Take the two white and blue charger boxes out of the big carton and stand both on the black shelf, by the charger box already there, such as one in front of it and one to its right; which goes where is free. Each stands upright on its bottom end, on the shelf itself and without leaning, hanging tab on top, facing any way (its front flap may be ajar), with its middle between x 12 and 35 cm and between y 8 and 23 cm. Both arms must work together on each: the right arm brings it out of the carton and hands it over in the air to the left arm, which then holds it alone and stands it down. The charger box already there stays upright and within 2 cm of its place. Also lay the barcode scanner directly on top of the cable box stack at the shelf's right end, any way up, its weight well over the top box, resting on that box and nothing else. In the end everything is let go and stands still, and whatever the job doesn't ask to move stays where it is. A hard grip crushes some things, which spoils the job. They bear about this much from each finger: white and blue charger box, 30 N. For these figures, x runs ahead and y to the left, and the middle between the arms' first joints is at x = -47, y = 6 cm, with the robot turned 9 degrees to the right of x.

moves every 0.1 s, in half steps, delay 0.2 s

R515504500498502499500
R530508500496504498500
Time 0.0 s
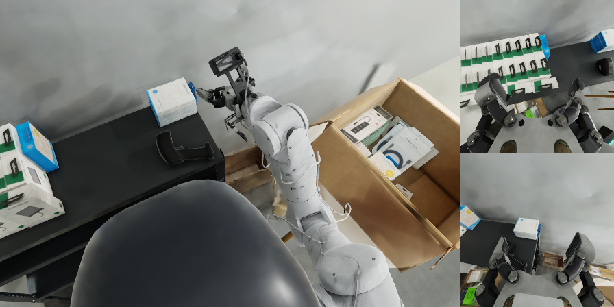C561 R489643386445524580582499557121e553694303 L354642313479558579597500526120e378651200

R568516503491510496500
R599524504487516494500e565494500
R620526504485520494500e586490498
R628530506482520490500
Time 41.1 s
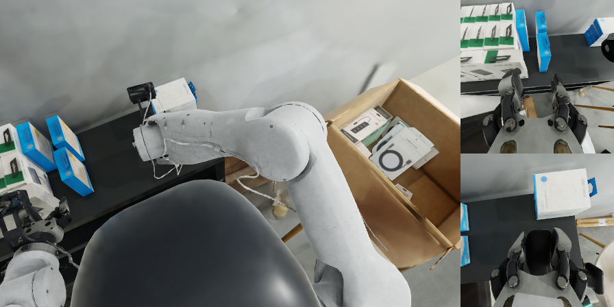C561 R442681382474569567593499538050e521599312 L390666307466549581592501539055e389672190

R468458619505464504490
R479486613506470502490
R485498600506476502490
R489520565503488503490
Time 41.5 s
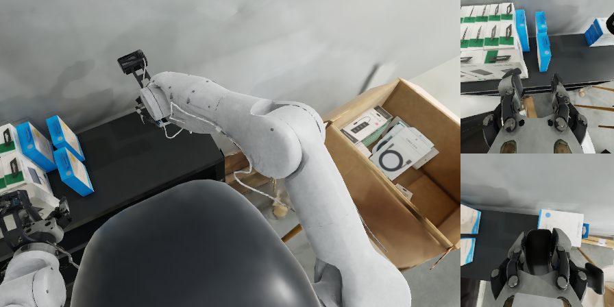C561 R437675403458568560581499559050e520606315 L390666307466549581592501539055e389672190

R497532542
R495526517
R494508508
R496498505
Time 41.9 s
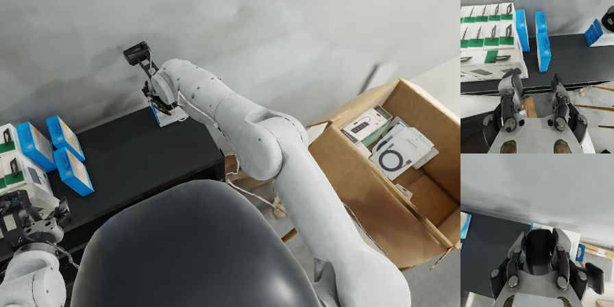C561 R436682411454568557578500563050e518618319 L390666307466549581592501539055e389672190

R497496503
R497496503
R497496503
R497494503
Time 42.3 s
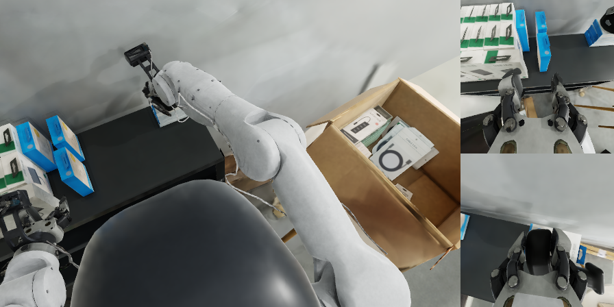C561 R436682412454567558578499563050e517620320 L390666307466549581592501539055e389672190

R497494503
R497494503
R497494501
R497496501
R498496499
R498496499
hold
R498498499500498500531
R498498499500498500531
R500498500500500500526
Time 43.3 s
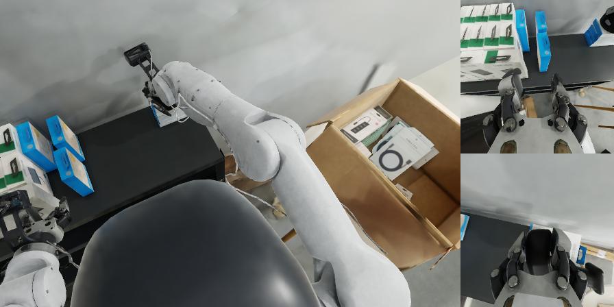C561 R436682412454567558577499563063e517620320 L390666307466549581592501539055e389672190

R501498503500500500507
hold
hold
hold
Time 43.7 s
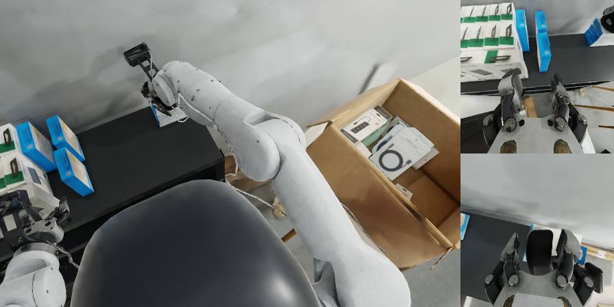C561 R436682412453567558577499563079e517620320 L390666307466549581592501539055e389672190

R504494495
R508488492
R515466485
R520448478
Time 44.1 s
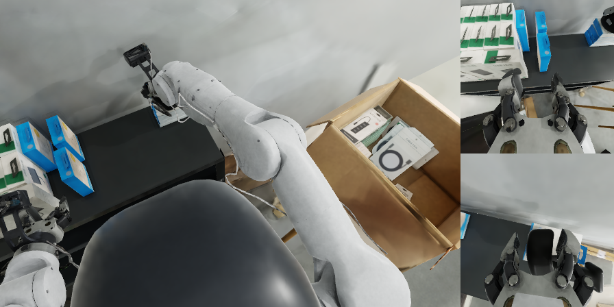C561 R436682411454567557577499564079e519616319 L390666307466549581592501539055e389672190

R528436466
R532434457
R539436445
R545438437
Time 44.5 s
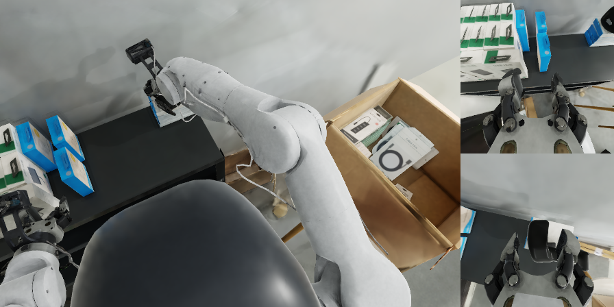C561 R442672405454568558578498563079e526603317 L390666307466549581592501539055e389672190

R541446441
R535452450e560450478
R521466466e544470489
R510476476
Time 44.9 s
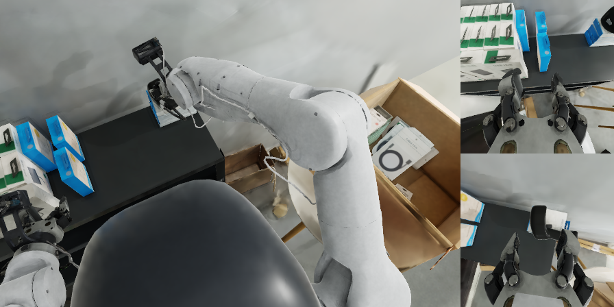C561 R452662393454567558578498563079e537589311 L390666307466549581592501539055e389672190

R502488486
R498492495
R496496498
R496496498
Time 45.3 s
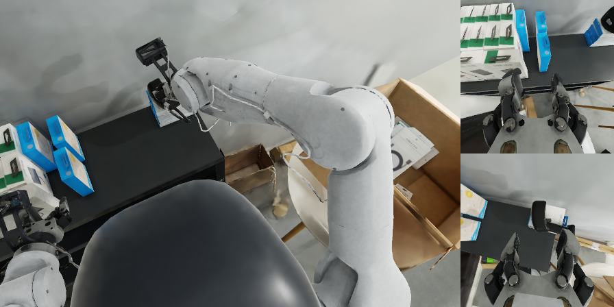C561 R453660391454567558578499563079e540587310 L390666307466549581592501539055e389672190

R496496498
R496496498
R498496499
hold
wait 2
